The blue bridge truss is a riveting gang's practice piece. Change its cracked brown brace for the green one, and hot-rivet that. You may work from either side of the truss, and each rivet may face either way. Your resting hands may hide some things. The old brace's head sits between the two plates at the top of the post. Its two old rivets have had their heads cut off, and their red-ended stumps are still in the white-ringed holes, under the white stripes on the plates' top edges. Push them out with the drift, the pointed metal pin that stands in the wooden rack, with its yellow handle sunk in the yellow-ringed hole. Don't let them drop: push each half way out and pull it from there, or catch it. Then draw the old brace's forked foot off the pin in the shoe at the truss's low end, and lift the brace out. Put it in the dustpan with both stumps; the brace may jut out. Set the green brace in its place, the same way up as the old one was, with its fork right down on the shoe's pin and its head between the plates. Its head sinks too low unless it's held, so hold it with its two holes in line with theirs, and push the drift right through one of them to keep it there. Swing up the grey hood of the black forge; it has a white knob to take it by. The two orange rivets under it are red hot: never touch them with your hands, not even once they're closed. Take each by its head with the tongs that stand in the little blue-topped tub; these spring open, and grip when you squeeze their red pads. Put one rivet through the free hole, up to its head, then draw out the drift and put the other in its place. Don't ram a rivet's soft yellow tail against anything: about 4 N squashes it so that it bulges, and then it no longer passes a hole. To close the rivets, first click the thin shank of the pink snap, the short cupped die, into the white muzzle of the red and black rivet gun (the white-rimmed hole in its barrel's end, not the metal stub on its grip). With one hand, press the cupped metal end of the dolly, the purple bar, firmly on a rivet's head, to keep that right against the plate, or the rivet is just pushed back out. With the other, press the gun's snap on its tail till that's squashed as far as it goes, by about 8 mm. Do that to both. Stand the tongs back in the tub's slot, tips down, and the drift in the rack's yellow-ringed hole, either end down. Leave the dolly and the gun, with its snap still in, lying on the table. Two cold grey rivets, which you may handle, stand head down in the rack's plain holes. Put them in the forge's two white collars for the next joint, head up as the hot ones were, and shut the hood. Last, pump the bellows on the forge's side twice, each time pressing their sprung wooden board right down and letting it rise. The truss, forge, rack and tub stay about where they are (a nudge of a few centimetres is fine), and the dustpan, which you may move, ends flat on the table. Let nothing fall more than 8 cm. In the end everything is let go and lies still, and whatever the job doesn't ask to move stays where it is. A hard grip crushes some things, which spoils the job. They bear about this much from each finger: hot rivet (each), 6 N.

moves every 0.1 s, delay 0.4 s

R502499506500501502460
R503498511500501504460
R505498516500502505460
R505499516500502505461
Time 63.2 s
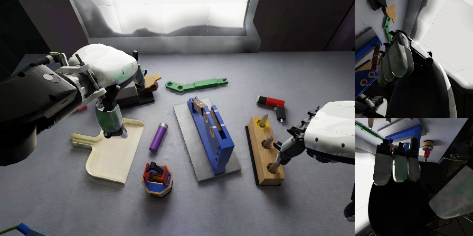C556 R555589275451573452555482418097 L472586315543590502527484595095

R504499515500501505472
R503500515500501505485
R503500515501501505500
R504501515499502505500
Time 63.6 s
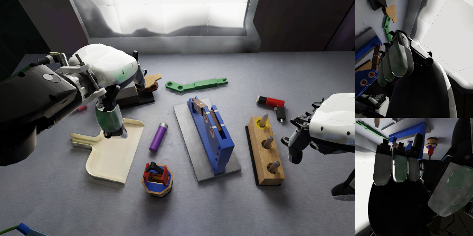C556 R556588280446570453553485416053 L472586315543590502527484595095

R504503514498504506500
R505504515498503505500
R504505513497504506500
R504505515498503505500
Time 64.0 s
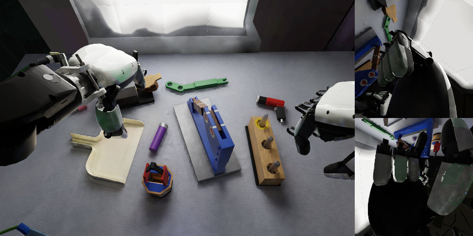C556 R558587285440567455551489415032 L472586315543590502527484595095

R503504510498502503500
R502505511498502504500
R500506512498504506500
R501508514497505506500
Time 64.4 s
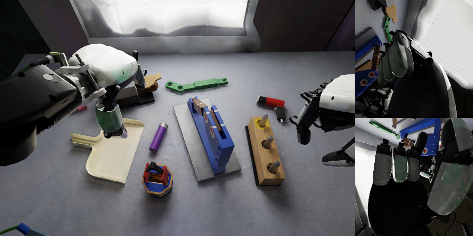C556 R560588291433560457547490412032 L472586315543590502527484595095

R501509513496504506500
R501507511497503505500
R500508511498503505500
R498508512498504506500
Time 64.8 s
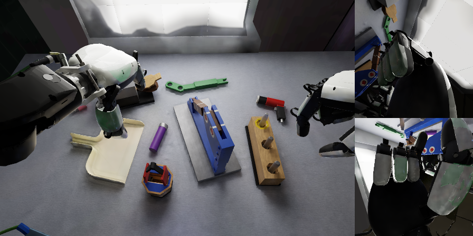C556 R561589295427555460542491410032 L472586315543590502527484595095

R497509513498504507500
R497510513498504507500
R498509510498502505500
R497508509498502506500
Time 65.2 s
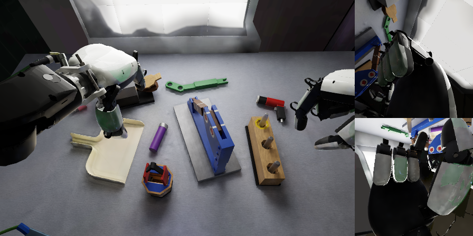C556 R562591300420548463537490408032 L472586315543590502527484595095

R495508511499503507500
R495509513499504507500
R495510512499504507500
R495508509499502506500
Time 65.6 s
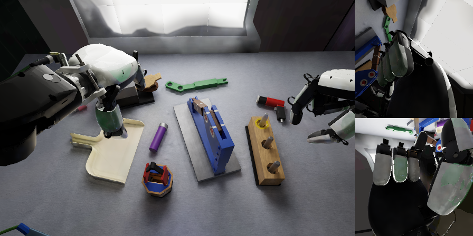C556 R562594305415540466533491406032 L472586315543590502527484595095

R495507508499502506500
R494506509500502506500
R495506509500502506500
R494506507500502506500
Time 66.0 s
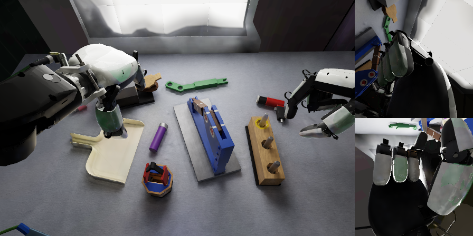C556 R561596310410531471528492404032 L472586315543590502527484595095

R495506506500502505500
R495505506500501505500
R495504505500501504500
R496504505501501504500
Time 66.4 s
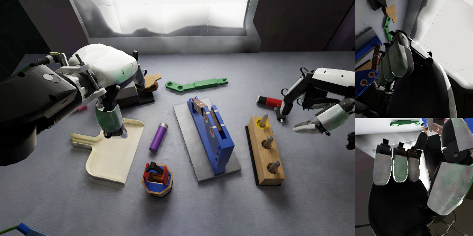C556 R560598313407525474525494403032 L472586315543590502527484595095

R496503504501501504500
R496503504500501503500
R495503504500501503500
R496502504501500503500
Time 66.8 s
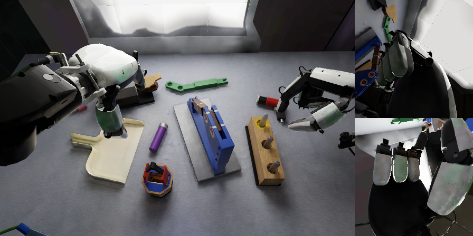C556 R559599316404519477522496403032 L472586315543590502527484595095

R496502504501500504500
R496503504501501504500
R496503503500501503500
R495503503500500503500
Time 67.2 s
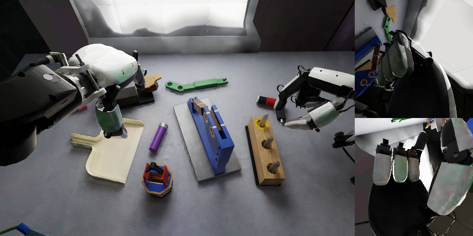C556 R558600317403516479521497402032 L472586315543590502527484595095

R496502504501501503500
R496502504501501504500
R496502502500500503500
R497503501
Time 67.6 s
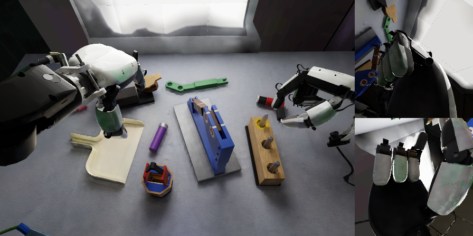C556 R557600319402511481519498402032 L472586315543590502527484595095

R498502500
hold
hold
hold
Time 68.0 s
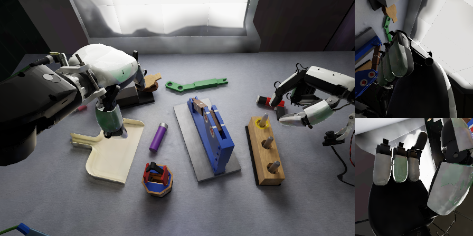C556 R556600321402507482518499402032 L472586315543590502527484595095

hold
hold
hold
hold
R497502499
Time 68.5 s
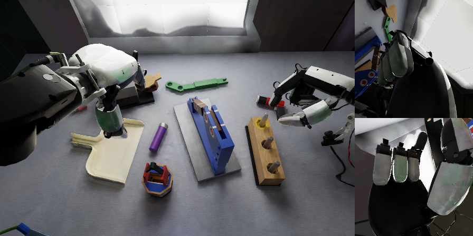C556 R556601321402507482518500402032 L472586315543590502527484595095

R494504498
R491506498
R491506497
R491505497
R492504497
R493504498500501500500
R494503499
R493503498
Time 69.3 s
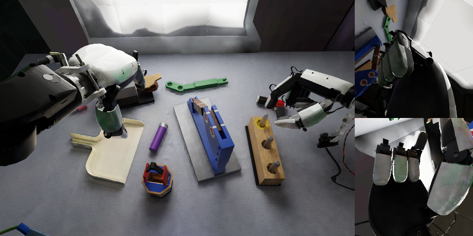C556 R554602320402507482518500402032 L472586315543590502527484595095

R494503498
R494503498
R494503499
R494502499
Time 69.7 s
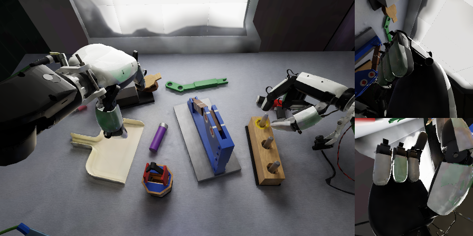C556 R552604320402508483518501402032 L472586315543590502527484595095

R494502499
R494503498
R494503498
R494503498
